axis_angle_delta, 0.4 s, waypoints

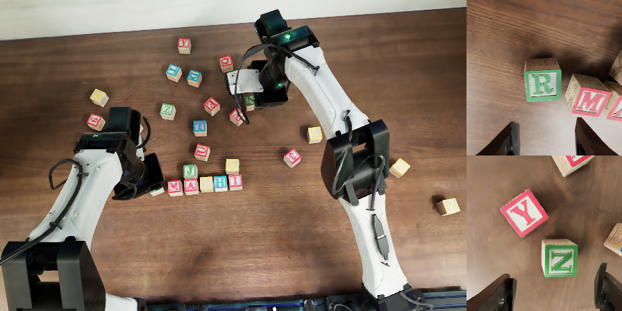R 494 -30 72, 7 32 -95, 98 16 12, 58. L 284 219 75, 0 -7 -100, 33 -94 7, 39. Camera 47 15 902, 34 2 -94, -5 -100 -4

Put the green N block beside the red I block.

right position: 0.0 -0.1 -0.2; rotation: -0.48 0.87 -0.09 0.4; gripper: 5.9
left position: 0.0 0.0 0.0; rotation: 0.15 -0.98 -0.13 0.9; gripper: 3.8
